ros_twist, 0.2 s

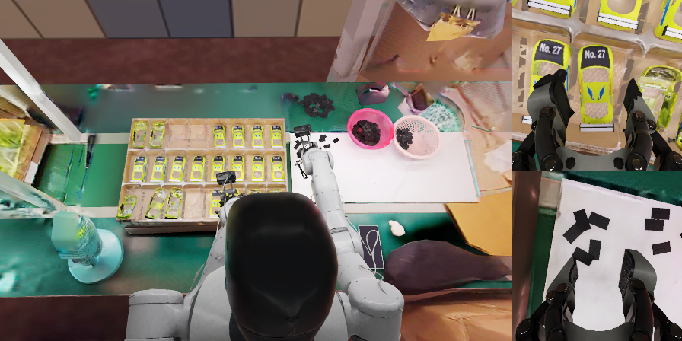R 639 -221 50, 62 -1 -78, 16 -98 14, 51. L 408 91 113, 52 9 -85, 18 -98 0, 62. Camera 29 29 1281, 39 -2 -92, -3 -100 1

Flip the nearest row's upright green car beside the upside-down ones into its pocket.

right_twist: {linear: {x: 0.051, y: -0.019, z: -0.075}, angular: {x: -0.09, y: 0.05, z: -0.04}}
right_gripper: {position: 0.050}
left_twist: {linear: {x: -0.001, y: 0.002, z: -0.072}, angular: {x: -0.03, y: 0.18, z: 0.04}}
left_gripper: {position: 0.061}
